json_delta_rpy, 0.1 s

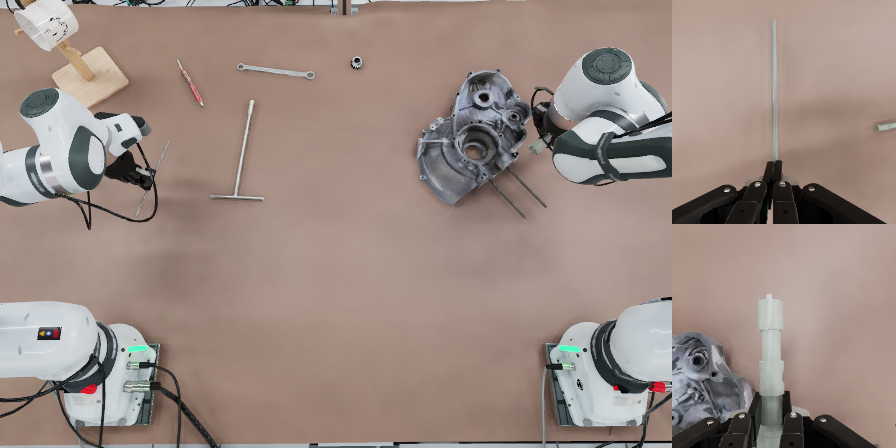R 475 -461 122, 18 -18 -97, -82 -56 -5, 22. L 387 490 71, 2 -11 -99, -20 -97 10, 4. Camera -59 15 1046, 33 2 -94, 0 -100 -2

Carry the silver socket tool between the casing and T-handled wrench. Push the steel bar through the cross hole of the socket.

{"right": {"position": {"x": 1.8, "y": 29.6, "z": 2.1}, "rotation": {"roll": -0.3, "pitch": -0.4, "yaw": 5.8}, "grip": 0.00}, "left": {"position": {"x": 2.7, "y": -18.7, "z": 1.7}, "rotation": {"roll": -1.5, "pitch": 0.7, "yaw": -2.9}, "grip": 0.00}}
